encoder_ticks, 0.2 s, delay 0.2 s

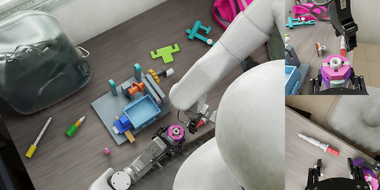R joints 85 17 -131 -107 -24 -25 60, 209 -112 85, -13 -22 -97, -53 84 -12, 57. L joints -20 40 91 -78 -27 -33 -8, 214 -24 46, 21 -93 -29, -98 -22 0, 60. Camera 52 198 1220, 27 -16 -95, -51 -86 0
3013,2239,555,828,1778,1767,2733,57,1820,2508,3085,1160,1739,1674,1956,60

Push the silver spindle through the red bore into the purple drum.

3012,2240,556,829,1778,1765,2735,57,1781,2546,3083,1100,1789,1678,1936,19
